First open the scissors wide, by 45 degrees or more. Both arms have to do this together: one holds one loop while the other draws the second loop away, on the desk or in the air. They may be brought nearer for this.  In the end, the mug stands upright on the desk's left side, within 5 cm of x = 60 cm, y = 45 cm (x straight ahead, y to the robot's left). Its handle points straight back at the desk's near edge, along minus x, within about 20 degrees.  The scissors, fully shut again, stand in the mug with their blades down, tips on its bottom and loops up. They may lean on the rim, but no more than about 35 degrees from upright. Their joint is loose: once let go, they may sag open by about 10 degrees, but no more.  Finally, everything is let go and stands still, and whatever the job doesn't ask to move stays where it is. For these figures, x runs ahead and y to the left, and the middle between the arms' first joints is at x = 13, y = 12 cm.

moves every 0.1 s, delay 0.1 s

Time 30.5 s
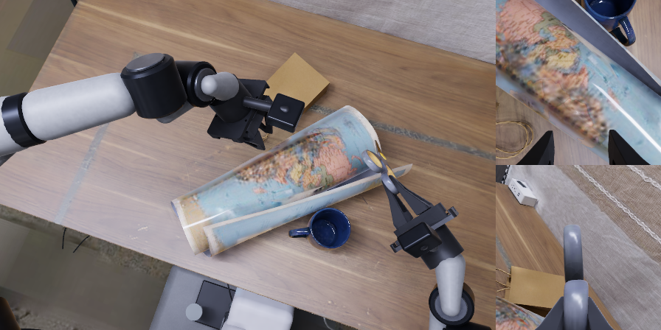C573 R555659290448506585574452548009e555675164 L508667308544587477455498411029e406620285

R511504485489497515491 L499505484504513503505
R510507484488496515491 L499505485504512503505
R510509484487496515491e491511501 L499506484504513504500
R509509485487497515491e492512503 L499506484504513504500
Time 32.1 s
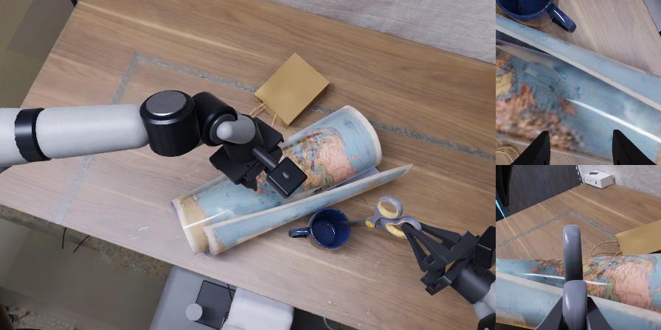C573 R564668276433516573574524563009e553679166 L506673295526592471429498430033e407618284

R501502496496498504491
R502501498497499503491
hold
hold
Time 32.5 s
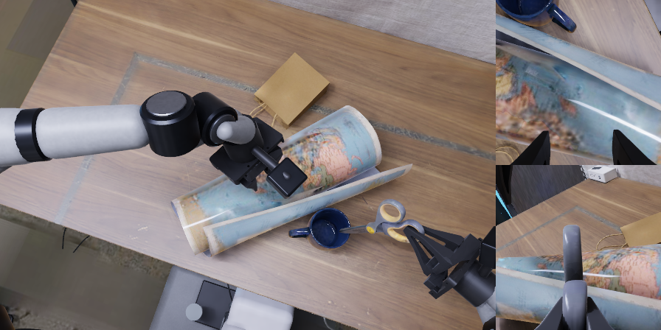C573 R564669275432517571573529562009e553680167 L506673294526592471428498430033e407618284

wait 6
R499507501501500501491
R499514503502501501491
R498524504503502501491
R497530504503502501491
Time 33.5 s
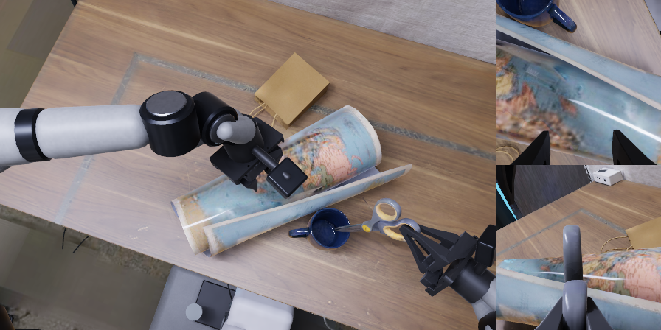C573 R563672276431513571571529564009e552681166 L506673295526592471428498430033e407618284

R495535503e486515497
R493533502e486515498
R492527502
R492521502
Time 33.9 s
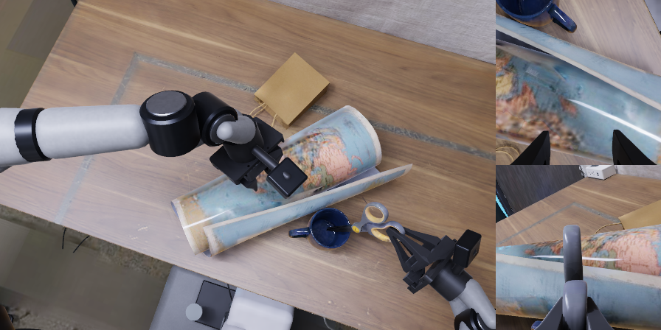C573 R561686277432512572572530563009e548685165 L506673295526592471428498430033e407618284

R493518501
R494517499
R495515500e490510500
R496513501e489511502
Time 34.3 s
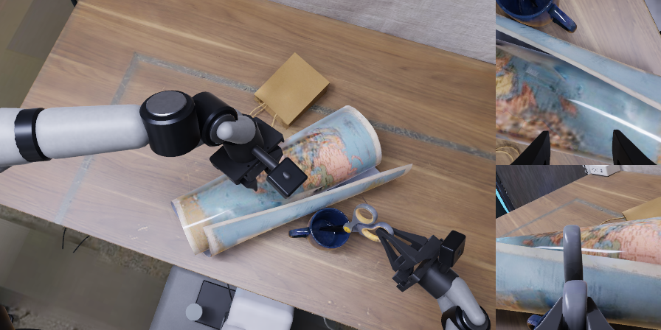C573 R559692277432512572572529563009e546687165 L506673295526592471428498430033e407618284

R496508501
R496504501
R496504501
R497505500
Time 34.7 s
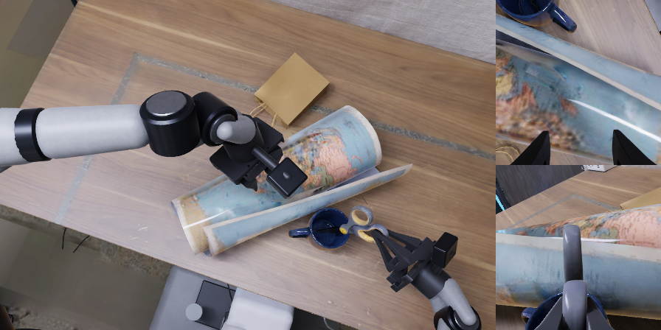C573 R559695277432512572572530563009e544689165 L506673295526592471428498430033e407618284

R497507500
R497508500e492508502
R498505500e492507502
hold
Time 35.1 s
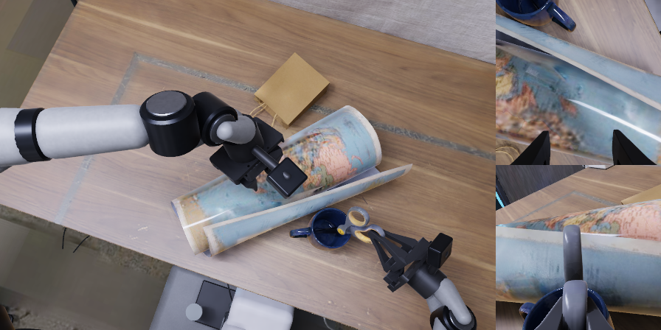C573 R558698277432511573572530563009e543690166 L506673295526592471428498430033e407618284

R499499501
hold
hold
hold
hold
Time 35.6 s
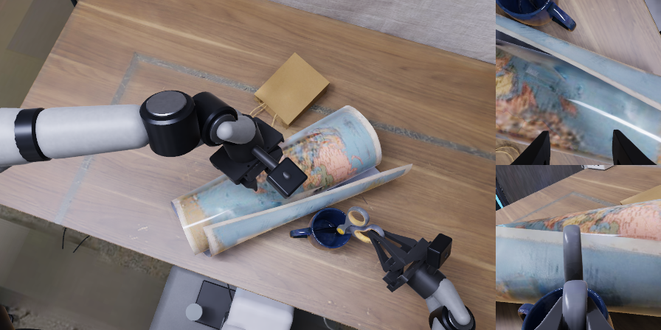C573 R558698277432512572572529563009e542691166 L506673295526592471428498430033e408618284

hold
hold
R500500500500500500531 L506505496
R500500500500500500531 L512510493
R500500500500500500525 L519517488
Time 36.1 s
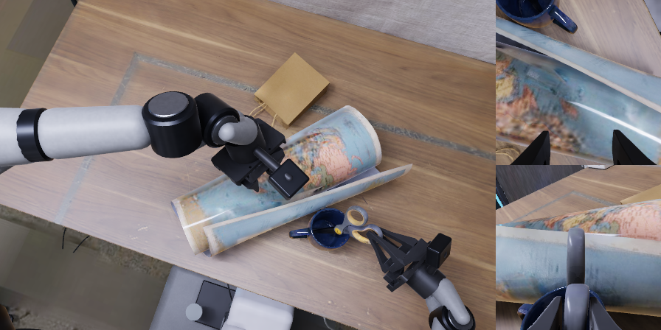C573 R558698277432512572572529563033e542691166 L509673293526592471428499431033e410619285

R500500500500500501506 L521522485
R506499494e495504501 L523522484
R512498488e493504499 L523523485
R521494482499502500500 L523523486
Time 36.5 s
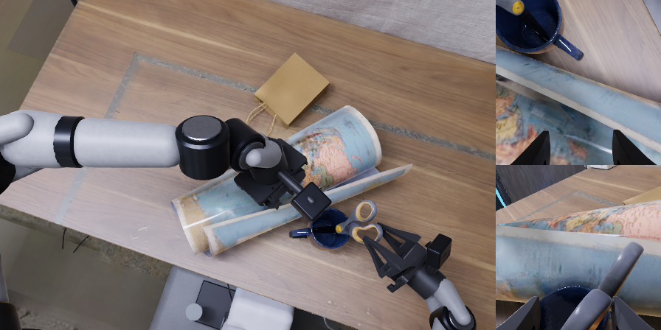C573 R559697275431511572571529564038e541691166 L517680287526592472427500432033e418623288

R526491479498504499500 L524523484
R526485482497505498500 L523524485
R524483484495505499500 L521526485
R522482487496505499500 L516527488
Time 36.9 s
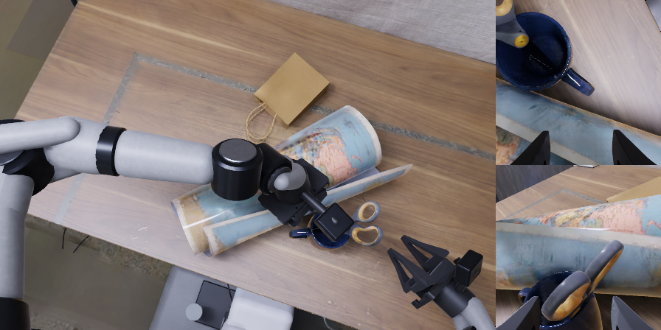C573 R569690269437517576577527558038e541690165 L527689280526592472427500432033e427629291

R518485490496504499500 L511525491
R515488492497503499500 L507521494
R509492495 L503514497
R508493496499502500500 L502513499
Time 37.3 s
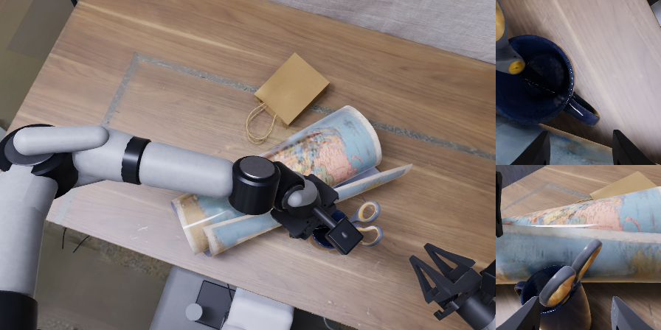C573 R575686266441522578580527553038e543688165 L530695277526592471427499432033e432633291

R508492495 L502514500
R509491495499502500500 L501515498
R507494496 L502512498
R506494497499501500500 L501510499
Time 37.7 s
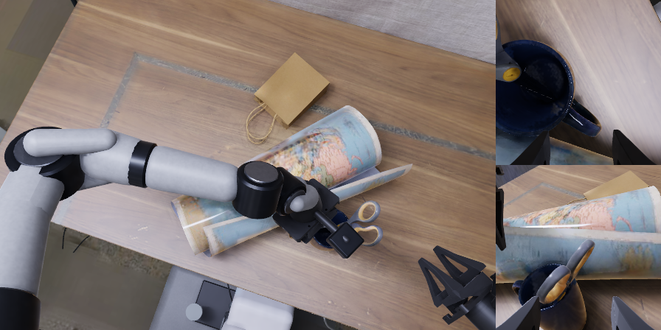C573 R578684265443524578582527551038e544687165 L531699276526592471427499432033e433635291

R505495497 L500509500
R505494497499501500500 L500509499
R505495497 L501509500
R505495497 L501510499
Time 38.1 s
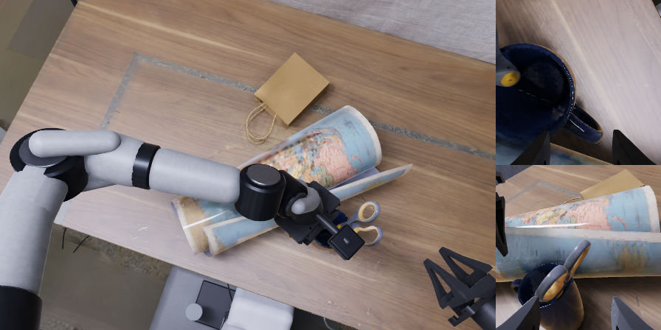C573 R579682264444526579582527550038e545686165 L532701276526592471427499432033e434636291

R504497497500501501500 L500508500
R503498498 L499506500
R502498498 L499505501
R502498499 L499504501
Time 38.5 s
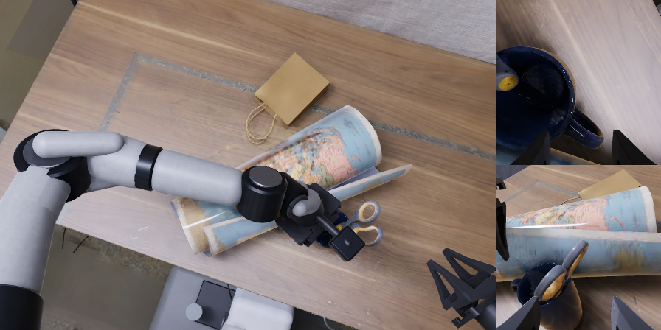C573 R580681264444526579583528549038e545686165 L532702275526592471427499432033e434637291

R502498499 L499504501
R502499499 L499504501
L499504501
L499502501
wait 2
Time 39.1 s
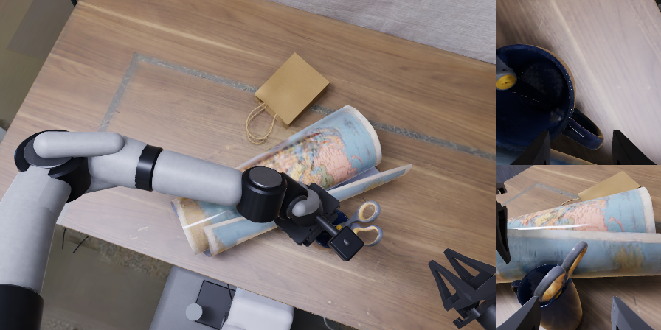C573 R580681264445525579583528549038e545686165 L532703275526592471427499431033e435638291

hold
L502508500
L505516499
L507525496
L510528494
L510526493
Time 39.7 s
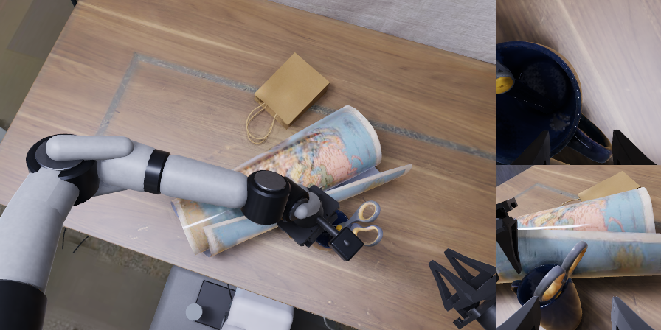C573 R581681264445525579583528549038e545686165 L534710276526593472428499430033e437641291

L509522492
L508518492
L508517492
L505509494499501500482
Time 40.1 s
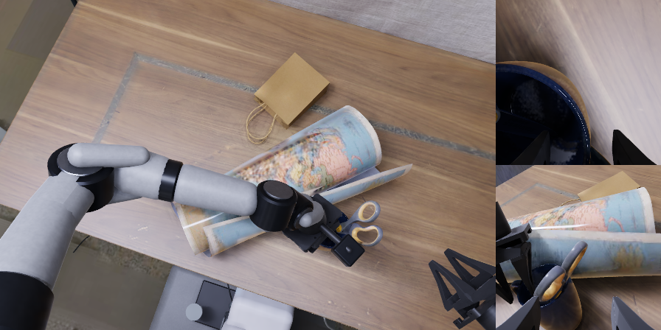C573 R581681264445525579583528549038e545686165 L537721274526593472428499430033e441647290

L503502496500501500482
L502498498500501499490
hold
hold
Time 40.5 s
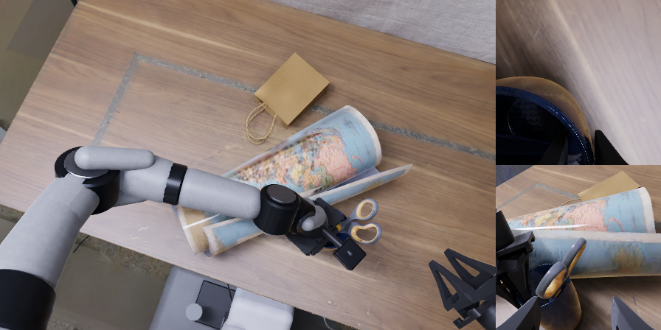C573 R581681264445525579583528549038e545686165 L537721273525592472428499431014e442648289

hold
L500499500500500500486
L500500500500500500486
L500500500500500500490
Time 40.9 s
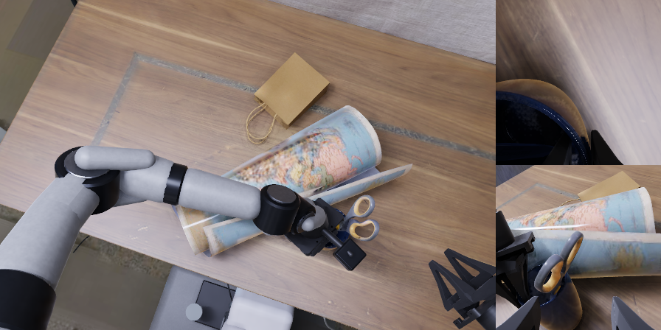C573 R581681264445525579583528549038e545686165 L537721273526592472428499431010e442648289

L500499500500500500490
L500499500500500500490
L500496500
L500491500
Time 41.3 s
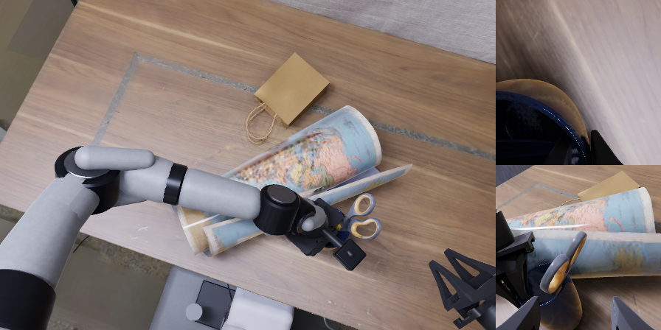C573 R581681264445525579583528549038e545686165 L537721273526592472428499431010e442647290

L500474500
L502456499
L505442502
L503440501
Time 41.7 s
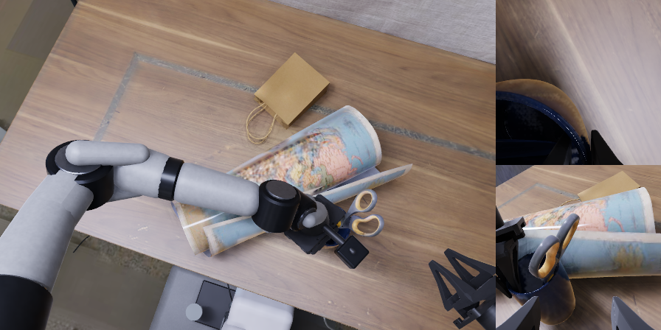C573 R581681264445525579583528549038e545686165 L537709273525592472428498430010e440642290

L498442501e493475502
L495443503e490475501
L481451513
L470457520
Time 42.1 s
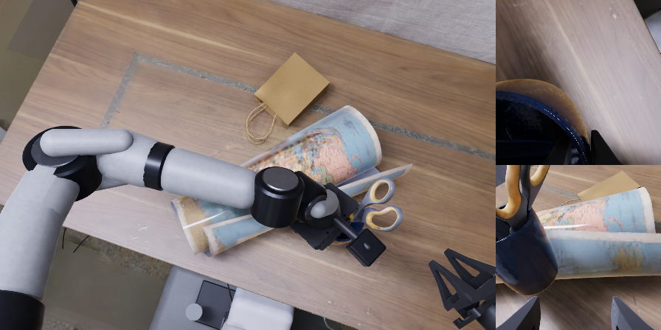C573 R581681264445525579583528549038e545686165 L535687274526592471427498431010e436632291

L463464525
L463464526
L478477515
L493489505
